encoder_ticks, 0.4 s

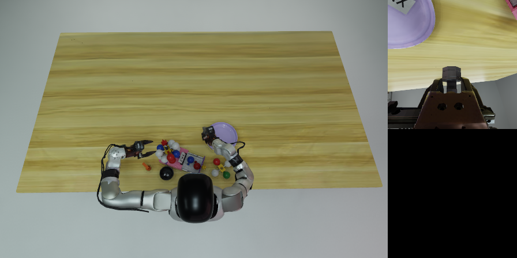R joints -34 -32 31 -3 71 46 -24, 360 -47 151, 67 39 -63, -38 91 17, 25. L joints -12 101 -36 6 -73 -20 -68, 244 209 276, 34 -83 -45, 94 35 6, 42. Camera -25 -7 1230, 36 2 -93, 1 -100 -2
1661,1683,2401,2019,2854,2577,1770,25,1910,3192,1644,2121,1214,1820,1274,42

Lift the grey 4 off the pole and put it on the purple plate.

1767,1645,2396,2220,2693,2366,1876,0,1910,3192,1644,2121,1214,1820,1274,43
